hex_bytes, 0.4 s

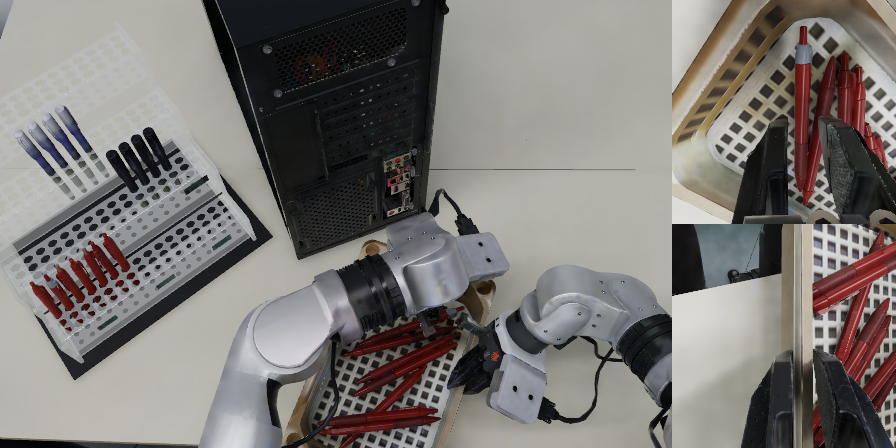R 88 792 190, -58 76 -30, -81 -49 33, 9. L 53 771 277, 9 100 1, 33 -2 -95, 18. Camera 868, -6 89 45, 100 7 0

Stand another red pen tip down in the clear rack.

800800800800800800FFF7F47FB85B7987967F1C89
